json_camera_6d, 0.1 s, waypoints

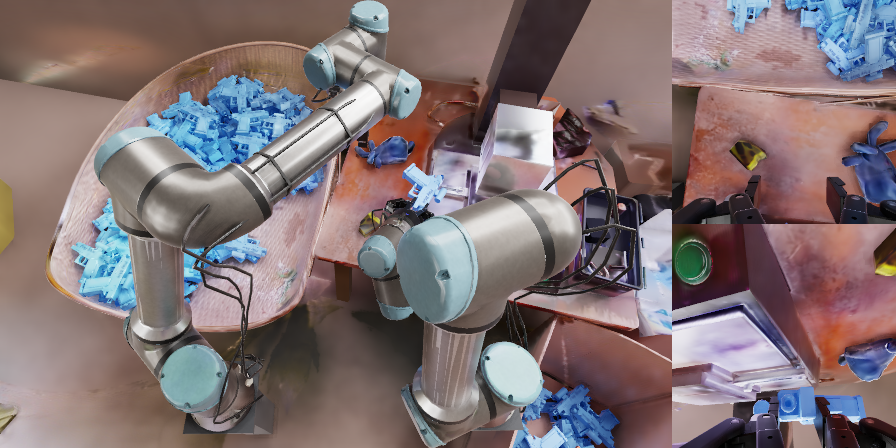R 221 -50 1023, 46 -40 79, -85 -45 27, 32. L 72 -227 992, 3 55 84, 14 -83 54, 57. Camera 1461, -3 -54 -84
{"right": {"position": [0.221, -0.050, 1.023], "rotation": [-0.249, 0.799, 0.547, -0.852, -0.450, 0.269], "gripper": 0.032}, "left": {"position": [0.072, -0.227, 0.992], "rotation": [-0.990, -0.097, 0.101, 0.137, -0.833, 0.537], "gripper": 0.057}}

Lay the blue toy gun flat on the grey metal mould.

{"right": {"position": [0.314, -0.028, 1.014], "rotation": [-0.275, 0.780, 0.562, -0.809, -0.504, 0.303], "gripper": 0.000}, "left": {"position": [0.054, -0.232, 0.984], "rotation": [-0.990, -0.100, 0.101, 0.139, -0.831, 0.539], "gripper": 0.057}}
